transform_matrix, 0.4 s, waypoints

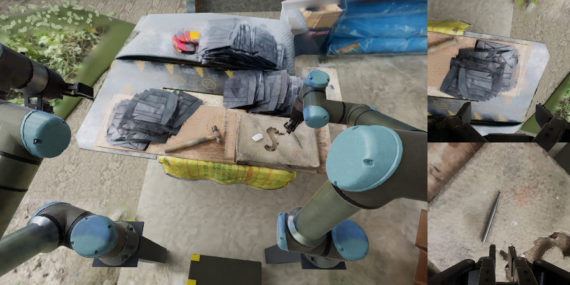R 481 -327 80, -2 0 -100, -60 80 1, 19. L 368 450 411, 47 0 -88, 0 100 0, 88. Camera -90 36 935, 50 -1 -86, 1 -100 2
right matrix: -0.796 -0.605 -0.019 0.481 -0.605 0.796 -0.005 -0.327 0.018 0.007 -1.000 0.080; gripper: 0.019
left matrix: -0.884 -0.001 0.467 0.368 0.001 1.000 0.004 0.450 -0.467 0.004 -0.884 0.411; gripper: 0.088

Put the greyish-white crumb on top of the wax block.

right matrix: -0.473 -0.881 -0.001 0.478 -0.881 0.473 0.001 -0.273 -0.001 0.001 -1.000 0.071
